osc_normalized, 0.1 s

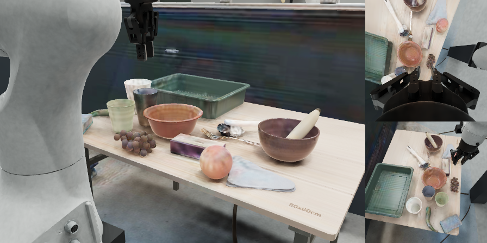R 362 83 251, 7 0 -100, -98 -20 -7, 32. Camera -266 -377 363, 81 47 -35, 50 -87 0

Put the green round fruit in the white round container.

[0.018, 0.064, -0.049, 0.002, -0.009, 0.038, 0.24]
